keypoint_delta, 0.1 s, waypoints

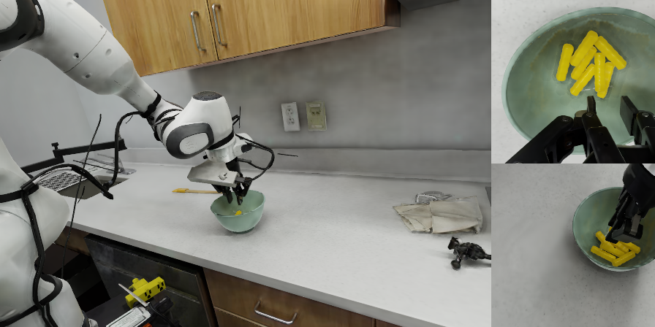R -99 376 792, 0 96 30, -91 -12 40, 30. Camera 467, -6 32 95, 99 17 0

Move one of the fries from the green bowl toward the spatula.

R492521504513501490506504496
